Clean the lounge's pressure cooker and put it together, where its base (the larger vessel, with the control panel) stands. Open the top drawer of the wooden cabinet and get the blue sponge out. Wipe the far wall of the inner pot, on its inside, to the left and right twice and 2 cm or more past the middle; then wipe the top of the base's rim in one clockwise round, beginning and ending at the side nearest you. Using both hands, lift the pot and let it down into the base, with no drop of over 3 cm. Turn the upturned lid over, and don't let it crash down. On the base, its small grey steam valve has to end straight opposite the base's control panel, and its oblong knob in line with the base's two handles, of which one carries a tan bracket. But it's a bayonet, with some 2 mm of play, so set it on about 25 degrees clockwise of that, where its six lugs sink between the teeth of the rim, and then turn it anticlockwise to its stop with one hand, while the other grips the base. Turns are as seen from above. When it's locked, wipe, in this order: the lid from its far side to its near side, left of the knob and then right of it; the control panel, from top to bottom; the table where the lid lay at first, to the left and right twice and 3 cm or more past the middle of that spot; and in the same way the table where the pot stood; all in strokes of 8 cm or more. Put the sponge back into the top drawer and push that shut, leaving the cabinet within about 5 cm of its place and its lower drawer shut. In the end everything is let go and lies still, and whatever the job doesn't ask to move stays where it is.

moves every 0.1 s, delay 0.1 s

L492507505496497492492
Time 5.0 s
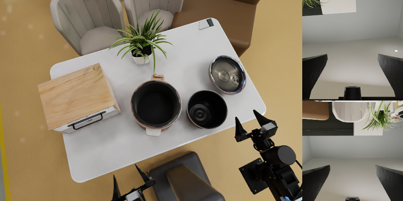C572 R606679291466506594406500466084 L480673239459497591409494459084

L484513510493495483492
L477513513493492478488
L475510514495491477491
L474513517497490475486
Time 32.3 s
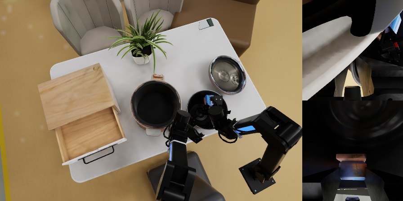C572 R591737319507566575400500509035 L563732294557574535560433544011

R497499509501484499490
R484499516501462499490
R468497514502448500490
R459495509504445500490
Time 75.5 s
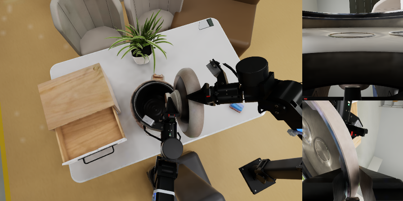C572 R535631295417554510445418485016 L524656302505504600494600496043

R502507499499500497490 L502491499504501499490
R502508499499500497490 L502491500504501499490
R502507499499500497507 L502491500504501499490
R502507499499500497500 L502492500503501499490
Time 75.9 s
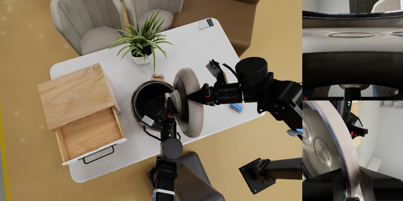C572 R535631295417554510445418485016 L524657302505504600494600496043

R502508499499500497514 L502492500503501499490
R502508499498501497500 L502493500
R503510500497502496496 L500493500
R504512501497502495491 L498493500
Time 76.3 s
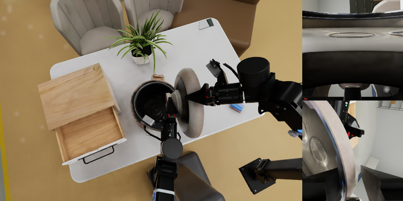C572 R535629294415552509447417482027 L524656302506504600495600496043

R503511501497502496500 L499494500
R502510501498502496500 L499494500
R502509501498501497517 L499495500
R502507501498501497517 L499495500
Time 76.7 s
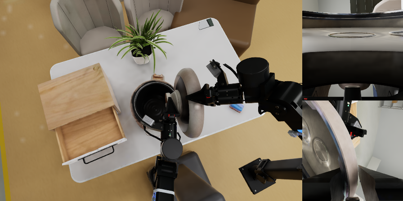C572 R535630294416554510445418484024 L524656302506504600494600497043

R502506501499501497527 L499495500
R502504502499501498519 L497495500
R501501502500501499524 L496495500
R501500502500501500516 L497496500
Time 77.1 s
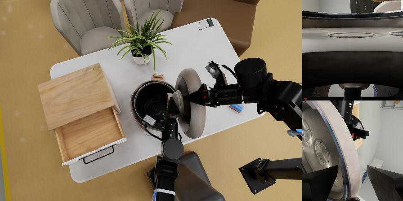C572 R535632294417556509444419485058 L526656302508503600494600497043

R501500502501501500508 L497497500
L498497500
L499498500
hold
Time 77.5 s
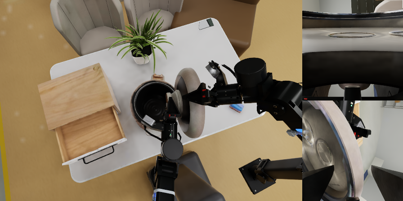C572 R536632295418556510443419485069 L525656302506502600494600498043

hold
hold
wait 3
R511490499
R522480497
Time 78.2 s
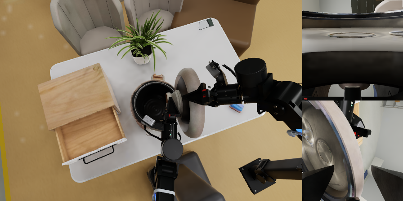C572 R536632295418556510443419485069 L525656302506502600494600498043

R534469494
R539465492498499501500
R537485510489506507500
R533506528480512512500
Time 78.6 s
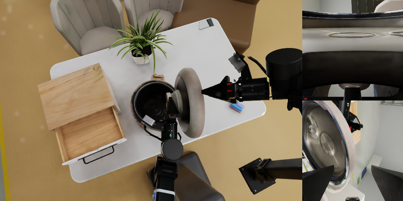C572 R549620295416553512445417487069 L525655302506502600495600498043

R519526545478513512500 L493506506498503509490
R507532549481510512500 L486512513497507518490
R498539548485506510500 L484517516498508526490
R495543548487505509500 L488522515497509530490
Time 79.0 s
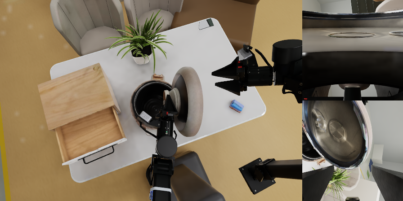C572 R558631312412545515457411517069 L521655305511503599482598499043

R491546545490502508500 L497519512499512531490
R488547543493501508500 L501514510501514531490
R484550538496499508500 L502512510502514531490
R482551535498497509500 L500514510503513531490
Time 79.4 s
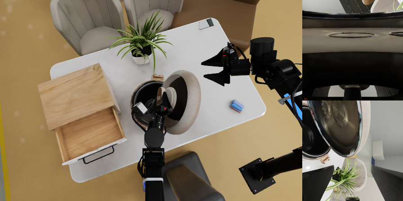C572 R555651329409539514467411530069 L518660309523507597449586506043

R479553532500496509500 L499517509503512531490
R478554530501496509500 L499519509503512531490
R476555526502495509496 L500521509503513531490
R474555523502495509500 L500521508504514530490
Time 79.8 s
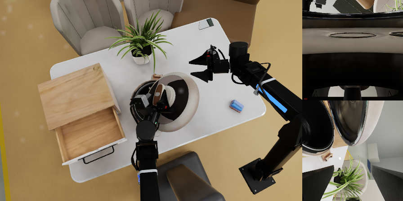C572 R549673342405530511475408529069 L517662314534509594424561521043

R471556519503494510495 L500523508505514530490
R471555518505495511500 L500524508505515530490
R469554513510495511500 L500526506506515529490
R468553509513495511500 L501528504507515529490
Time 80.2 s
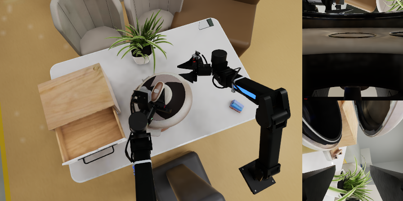C572 R539697350402519508484404523063 L516666317545513588413530540043

R471543502515495510500 L503534501505513523490
R476534497516495508500 L504539499503510518490
R486515497511496505500 L505542497500507510490
R494504497505497503500 L504541496500505506490
